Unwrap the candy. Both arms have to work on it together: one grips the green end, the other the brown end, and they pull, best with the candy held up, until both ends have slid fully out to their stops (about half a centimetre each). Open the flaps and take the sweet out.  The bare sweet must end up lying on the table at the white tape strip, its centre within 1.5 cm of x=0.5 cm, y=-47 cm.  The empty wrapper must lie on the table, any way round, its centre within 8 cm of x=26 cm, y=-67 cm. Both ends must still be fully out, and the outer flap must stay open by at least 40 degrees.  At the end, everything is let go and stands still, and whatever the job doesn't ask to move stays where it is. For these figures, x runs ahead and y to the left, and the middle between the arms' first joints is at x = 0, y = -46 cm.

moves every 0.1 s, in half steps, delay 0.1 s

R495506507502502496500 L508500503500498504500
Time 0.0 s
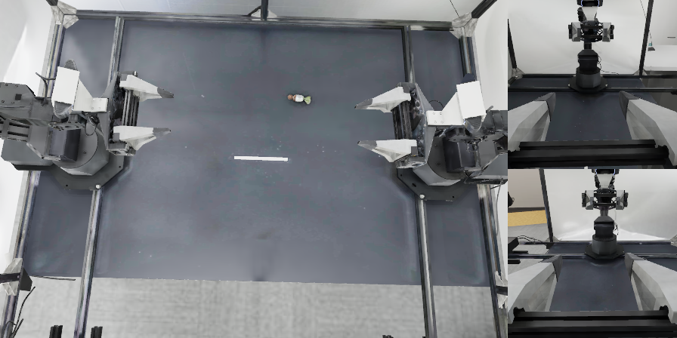C577 R546644306400490497497500600063 L462648312600493498498498400063

R491510515503506492500 L517498504503498506500
R481528534506514481500 L537494512505496514500
R471538551507520473500 L554484519508494517500
R470540561507522469500 L569488527508490523494
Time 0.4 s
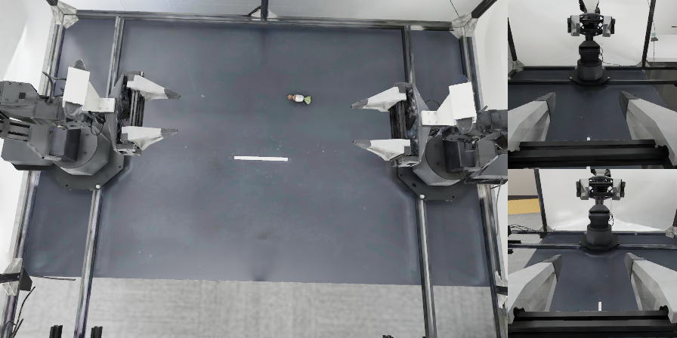C577 R543650310400501503503496600063 L467650313600502499499500400063

R472538565507522469500 L575490531509490525494
R481522548504516479500 L555488523508494517500
R485524548504514478494 L555492525506494518500
R483530552505514473494 L563496530508494521500
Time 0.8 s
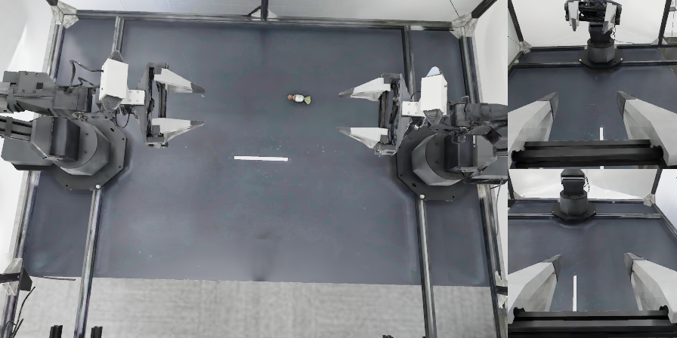C577 R540658318402518513511492599061 L478651317598518503503505400058

R487524548504512478500 L553494527508494515500
R489524547504512478500 L553496529508496517494
R491530551504512476500 L562500532508496519494
R493524547502510480500 L553500529506496516500
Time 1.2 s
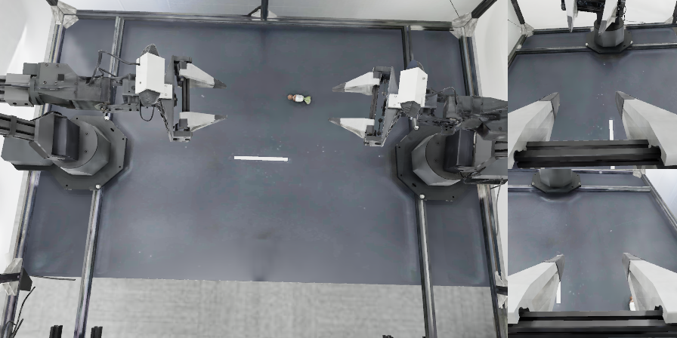C577 R539666326408535520516487598058 L488654321594532507504510401053

R497526549500510478500 L553504531504496518500
R499532552499510474500 L560508532504498520500
R501528548498510476500 L553506531506498518500
R503528548494508477494 L552510533504498516494
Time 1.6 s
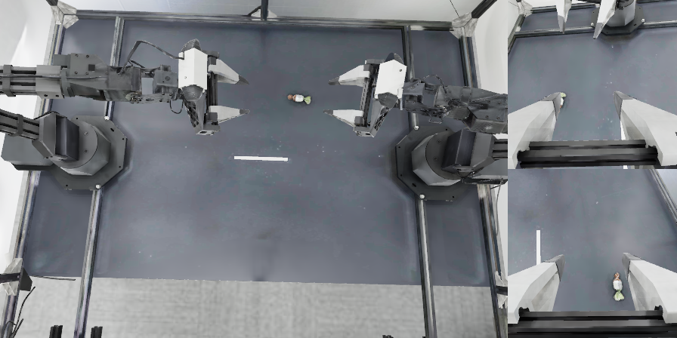C577 R539674334417550525519484597058 L498660326589546508503513401053

R505528548494508477494 L556512537504498518494
R505524546494508479500 L550510535504498516500
R509530545492506477500 L548514537502498516500
R513534547489504475500 L550518537504500518500
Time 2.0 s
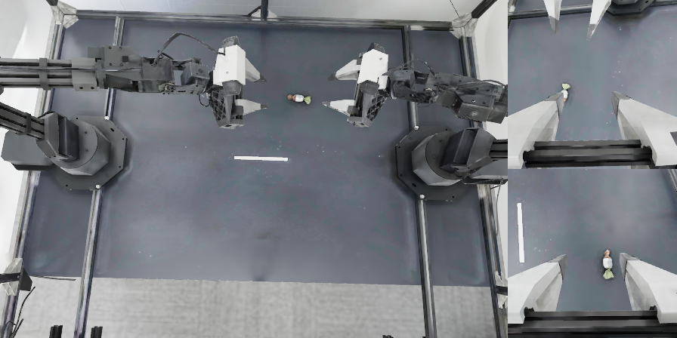C577 R541682340427564524518484597053 L507667331581557509501514401048

R512526543490506479500 L544512534501500514500
R514524541488506481494 L542514534501502514495
R516526541486502479494 L542520538502502516495
R516524539486502481500 L538518536501500514500
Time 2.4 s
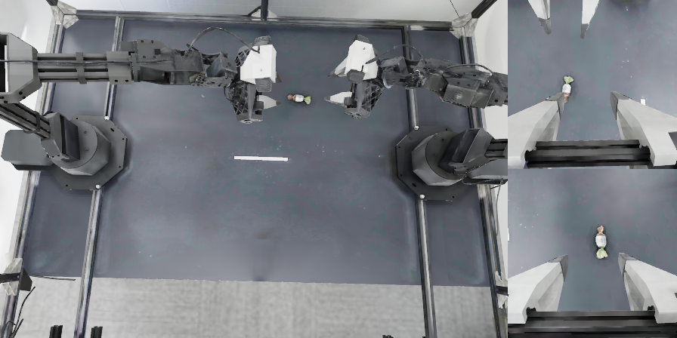C577 R544690346439577519517489598048 L514676336572569508497515401044

R520524538484502482500 L538522536499500514500
R520522536482500484500 L538526538499502514500
R518520534482500486500 L534520537499502512500
R521520532479500488494 L532522537499502512494
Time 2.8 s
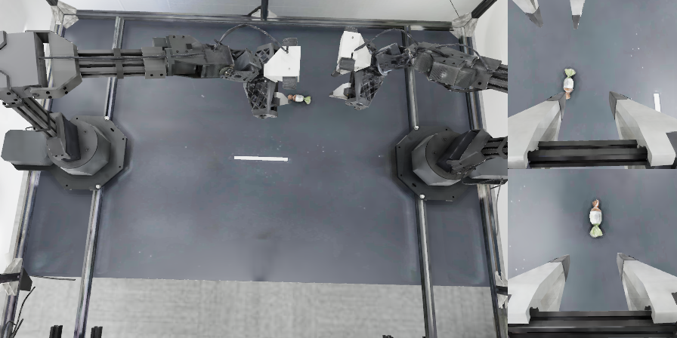C577 R549697352450586510516498599047 L520686341563578506494513401043

R523520532475498490494 L532524539499504512494
R521516530477498492500 L528520535499504512500
R521510530476498496500 L524522536497504512500
R521510528474496499500 L524528538497504512500
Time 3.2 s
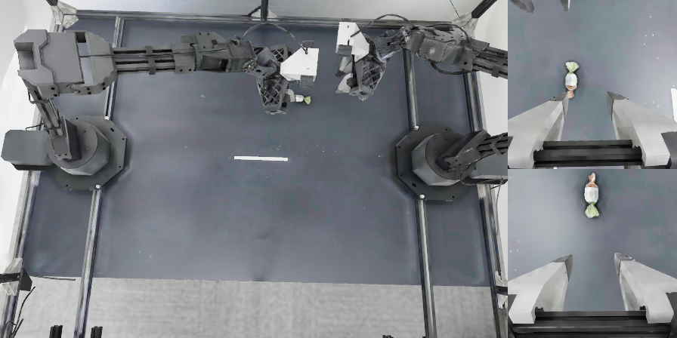C577 R553703355457590495513512598042 L524697346552585503489510401038

R521506526476496500500 L522522534497504510500
R521504528474498505494 L520524536497504508494
R521500528471496507494 L520528536495504511494
R519498526475496509500 L517520532497504508500
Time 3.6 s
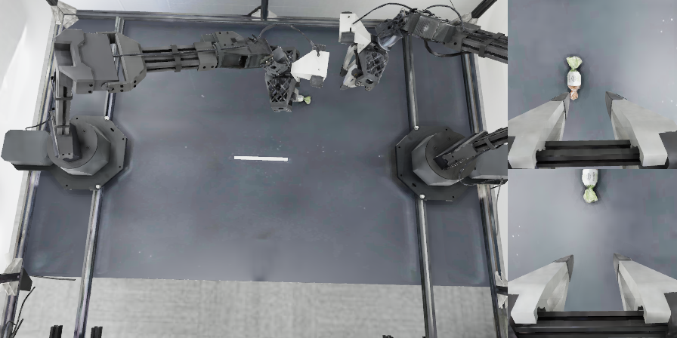C577 R558707359458588477510529595037 L527709351542591498485505401033

R519494526477498512500 L513516531497504506500
R517490524479498514500 L513508527496504504500
R516488522481498514500 L511502525496502502500
R512486521487498513500 L510490521498502500500
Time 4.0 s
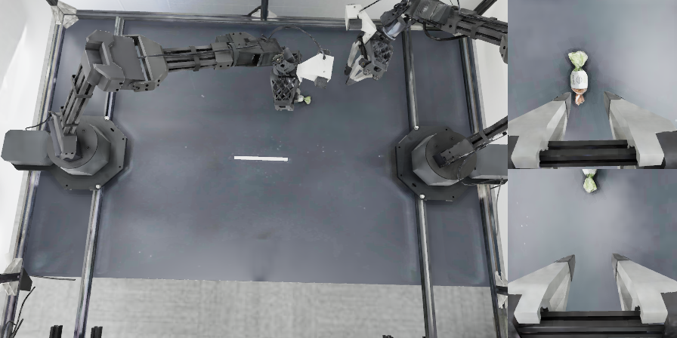C577 R562708362455581464506544590037 L527719354534594494482500402033

R510484521487498515494 L510480519
R510484521488500517494 L512472517502500496500
R510482523490500517500 L511470513
R510482521491500515500 L511468513501500494500
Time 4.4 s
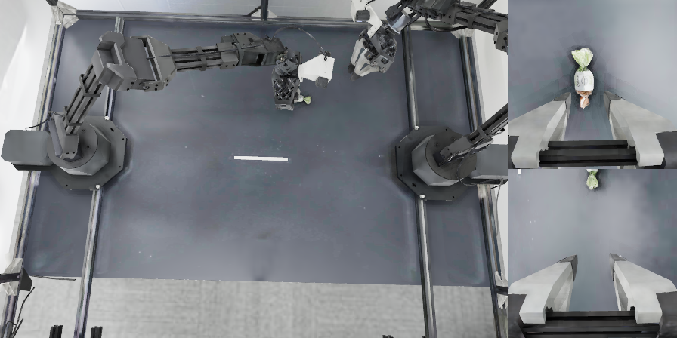C577 R564709364450574456502552585031 L527723355531595492481498402033

R508482519493500513500 L509464513501500494500
R510482517493500513500 L509460513501500494500
R510482519495502515500 L511458513503500492500
R508482515497502512500 L511456511503500492500
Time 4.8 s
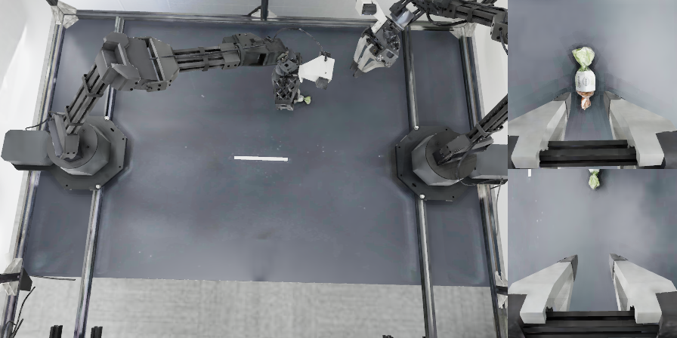C577 R566708366446569451498557582031 L527724356529595491481497402033

R503482512501502508500 L511456511503500492500
R499484508503500506500 L513454509503500492500
R497482508505500506500 L511456511503500492500
R499484508503500506500 L509460509503500492500
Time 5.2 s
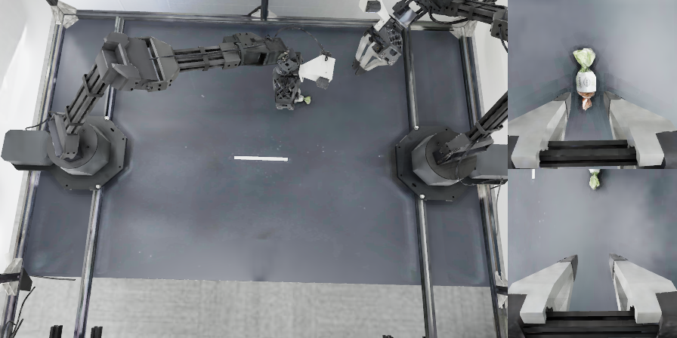C577 R567708367444567451498558581031 L528723356530595492480498402033

R497484508503500506500 L507464507501500492500
R499486506 L507466505501500494500
R500490504 L506476503
R500492504 L502490500
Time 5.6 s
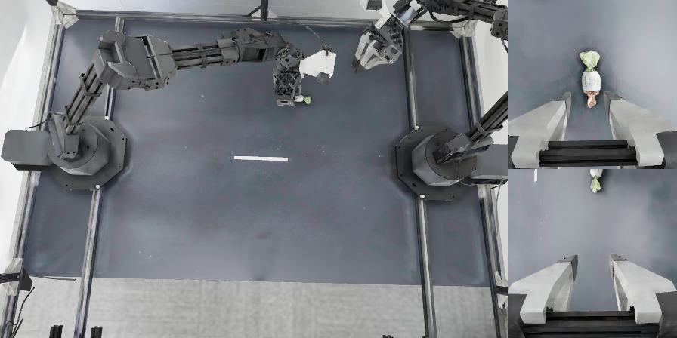C577 R566707367443566451497558582031 L528720357532594492480499402033

R500494504 L502494498
R500496502
hold
hold
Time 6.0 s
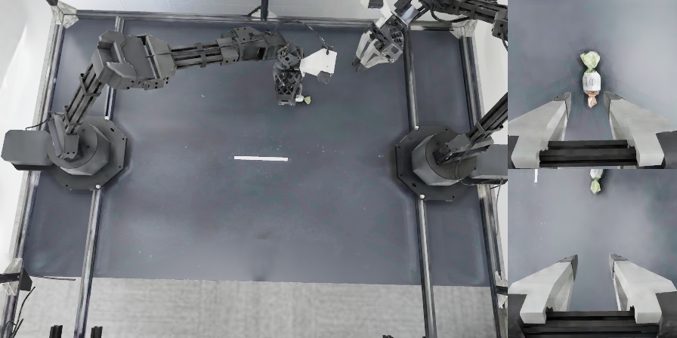C577 R566706368443566452497557582031 L529719357532594492480499402033

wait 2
L496506498500498500500
L492514499
L483526496500496500495
L479534494500494502495
L479534494
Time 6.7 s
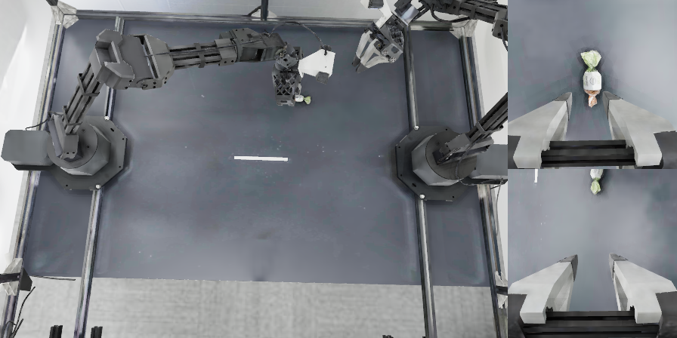C577 R566706368443566452497557582031 L527721358534594494482500402029

L483526496
L487526495
L489526495498498502500
L489528495
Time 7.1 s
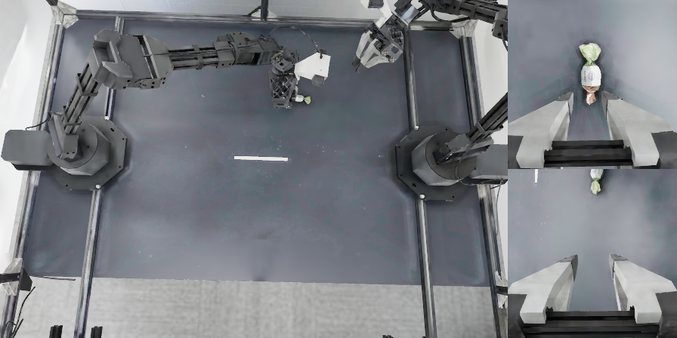C577 R566706368443566452497557582031 L526723357534594495483500401029

L489528495
L489528495498498502495
L489528495498498504495
L491526495
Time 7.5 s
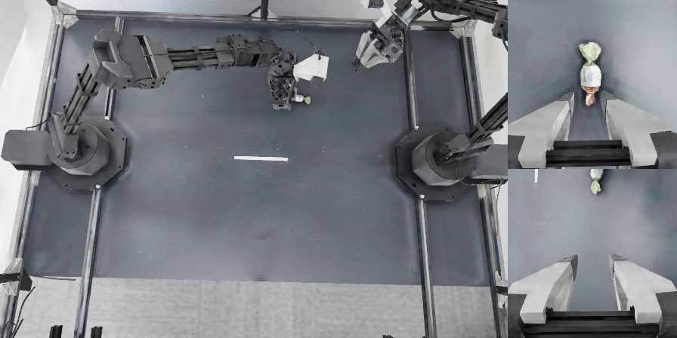C577 R566706368443566452497557582031 L526725357535594495484501401025

L491522495
L491522495
L491522495
L489524495
L491522495
L491522495
L492520497
